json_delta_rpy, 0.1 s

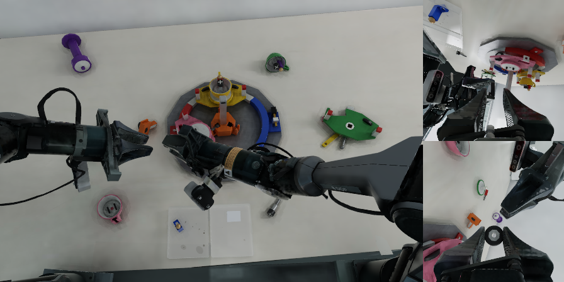R 264 89 138, 45 84 -31, 14 28 95, 29. L 264 147 149, 14 -80 -58, 92 32 -21, 27. Camera 2 0 695, 43 2 -90, -4 -100 -4

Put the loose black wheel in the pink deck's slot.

{"right": {"grip": 0.00}, "left": {"position": {"x": 0.0, "y": 0.1, "z": -0.4}, "grip": 0.28}}
